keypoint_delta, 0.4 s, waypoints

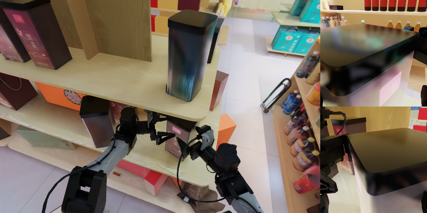R 118 574 409, -55 5 83, 83 1 55, 98. L 46 577 458, 100 1 10, 10 -2 -99, 98. Camera 794, 0 71 71, 100 0 0

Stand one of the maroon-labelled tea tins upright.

R468487490508509509514506500 L519487508473504446525501446
